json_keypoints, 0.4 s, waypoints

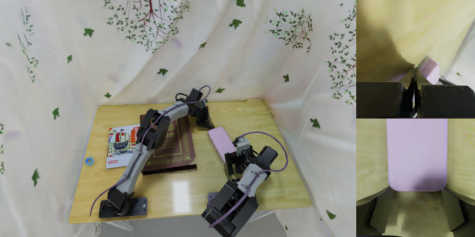R 166 -275 21, 68 24 -69, 29 -96 -5, 81. L 374 -208 11, -7 -75 -66, -5 -66 75, 0. Camera -169 -17 908, 56 -1 -83, -6 -100 -3
{"right": {"points": [83.9, -304.3, 103.8, 151.0, -227.1, 23.4, 180.1, -323.3, 18.3]}, "left": {"points": [382.0, -118.8, 90.3, 373.3, -214.9, 18.2, 374.4, -201.7, 3.2]}}

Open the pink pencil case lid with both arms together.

{"right": {"points": [90.1, -319.9, 114.4, 154.3, -228.9, 47.2, 183.8, -322.1, 24.3]}, "left": {"points": [377.3, -120.8, 90.9, 365.1, -217.2, 19.7, 366.1, -204.1, 4.6]}}
